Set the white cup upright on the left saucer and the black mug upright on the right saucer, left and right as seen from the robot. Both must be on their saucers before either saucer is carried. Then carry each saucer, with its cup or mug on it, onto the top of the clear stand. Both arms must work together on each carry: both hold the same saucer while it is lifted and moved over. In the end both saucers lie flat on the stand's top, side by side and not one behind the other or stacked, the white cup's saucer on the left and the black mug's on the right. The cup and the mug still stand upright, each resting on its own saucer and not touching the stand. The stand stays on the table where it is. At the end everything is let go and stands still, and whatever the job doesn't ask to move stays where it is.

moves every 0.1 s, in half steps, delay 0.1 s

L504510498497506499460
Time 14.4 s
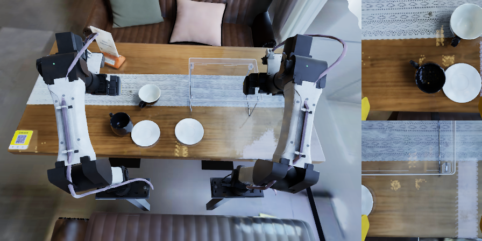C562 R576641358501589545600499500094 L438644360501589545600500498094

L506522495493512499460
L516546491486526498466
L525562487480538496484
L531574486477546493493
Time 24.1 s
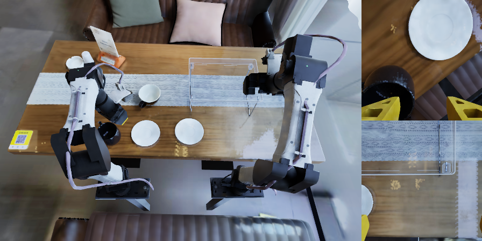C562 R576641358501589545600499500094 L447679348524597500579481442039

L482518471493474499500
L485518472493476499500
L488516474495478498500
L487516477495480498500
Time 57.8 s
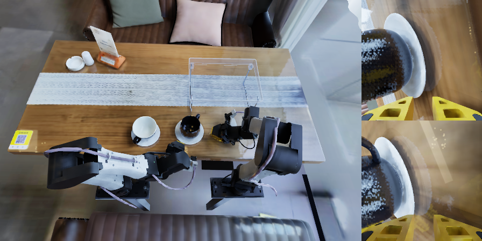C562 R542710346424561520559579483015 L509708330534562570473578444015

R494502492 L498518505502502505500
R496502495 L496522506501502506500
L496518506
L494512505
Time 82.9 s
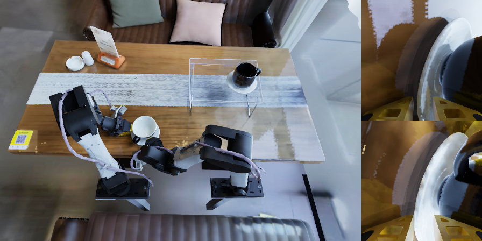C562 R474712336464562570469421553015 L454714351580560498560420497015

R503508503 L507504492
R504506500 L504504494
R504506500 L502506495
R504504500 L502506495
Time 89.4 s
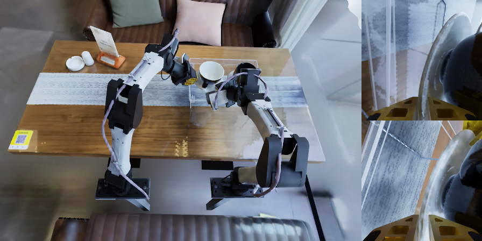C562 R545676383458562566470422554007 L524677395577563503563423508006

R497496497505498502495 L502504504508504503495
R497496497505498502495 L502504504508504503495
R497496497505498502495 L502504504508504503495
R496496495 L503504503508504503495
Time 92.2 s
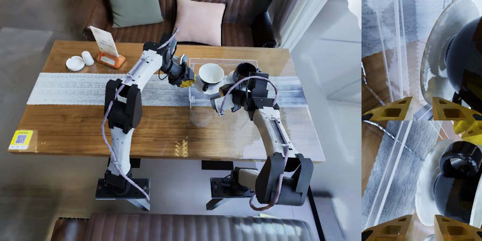C562 R548669374455561565469421553016 L519677392573568498568427500015

R529442458503514501534 L447380480505486487535
R523458472503512501517 L459382483509488485516
R517470490503510501500 L471388489508486483500
R515482500498508501500 L477406493504486485500
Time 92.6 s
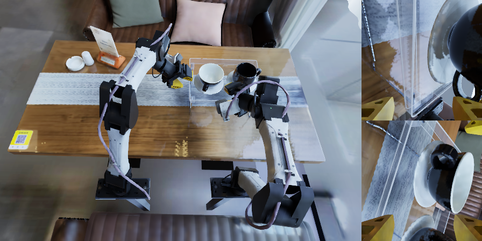C562 R551661365457559569471419551050 L514672389572569497569428500049

R514488502496508502500 L480420494500486485500
R512488508498508501500 L480422496502486484500
R511488510498508501500 L481420497502486484500
R511490510496508502500 L481422497502486484500
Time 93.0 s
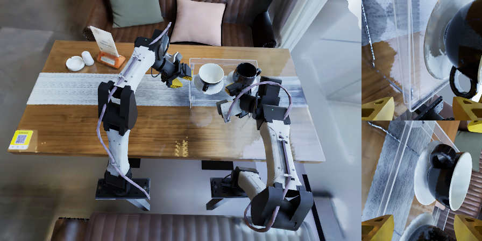C562 R551661364457559569471419551050 L513671389572569498569428499049

R512492512496508502500 L481422497502484484500
R512492512498508501500 L481422497500484485500
R509498511496508502500 L487428495498486486500
R508502507496506502500 L495450494497490488500
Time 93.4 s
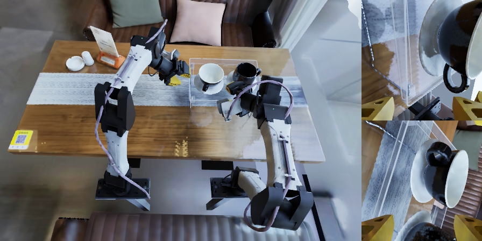C562 R552659365458558569471419551050 L511666389574567501567426499049

R507502506496506502500 L501472497495494494500
R506502504 L502488499497496497500
R503500501 L501494502
hold
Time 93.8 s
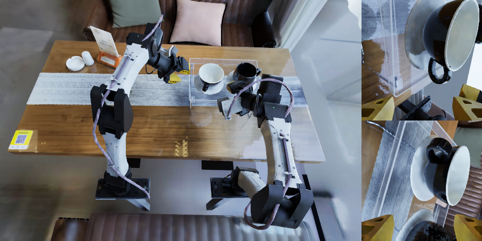C562 R552659365459559569473419553050 L511661388577564502564423502049

hold
hold
hold
hold
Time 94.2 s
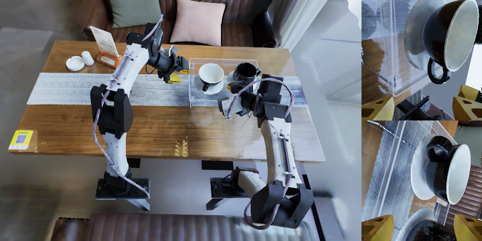C562 R553659365460559570474420553050 L511661388577564502564423503049

hold
hold
hold
hold
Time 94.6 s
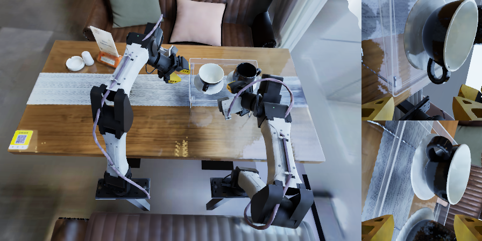C562 R553660365460559569474420553050 L511661388577564503564423503049

hold
hold
hold
hold
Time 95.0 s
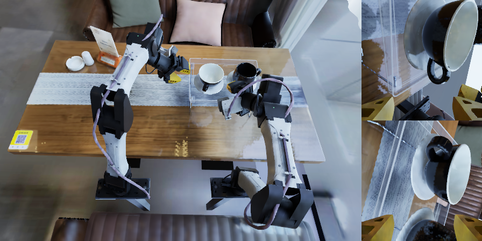C562 R553660365460559569474420553050 L511661388577564503564423503049

hold
hold
hold
hold
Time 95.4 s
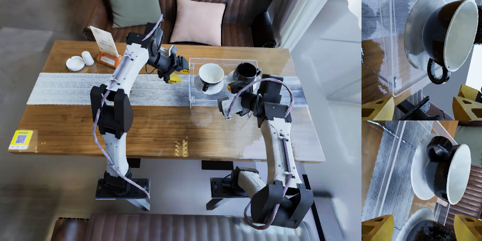C562 R553660365460559569474420553050 L511661388577564503564423503049

done
